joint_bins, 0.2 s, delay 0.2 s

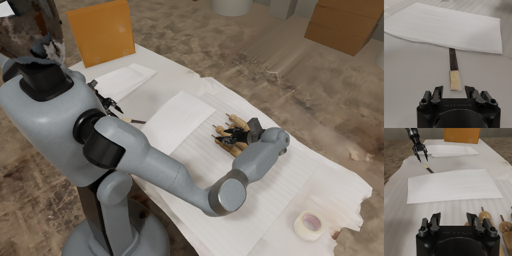R joints -29 41 -8 62 24 6 -84, 499 -252 167, 5 83 -56, 100 -6 0, 55. L joints 43 -6 46 -89 -46 -15 31, 344 338 31, 32 -62 -71, -89 -46 -1, 48. Camera -172 -649 1077, 50 43 -75, 65 -76 -1

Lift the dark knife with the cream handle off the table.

128 128 128 128 128 128 128 139 129 124 129 133 129 126 128 120
